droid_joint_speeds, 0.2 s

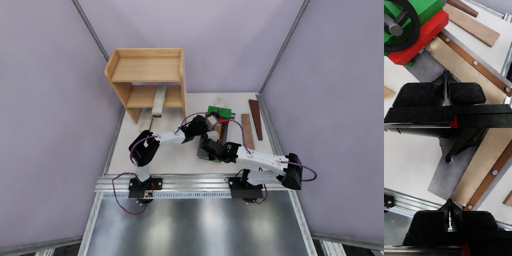R joints 65 68 51 -46 23 45, 149 -88 129, 55 22 -81, 27 -96 -7, 0. L joints -51 106 68 7 11 3, 298 -109 114, 38 -77 -51, -88 -47 5, 0. Camera -180 11 964, 52 1 -85, -1 -100 -1

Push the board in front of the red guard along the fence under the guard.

[-0.14, -0.01, -0.16, 0.48, 0.40, -0.21, 1.00, 0.05, 0.11, 0.14, 0.00, 0.05, 0.04, 1.00]
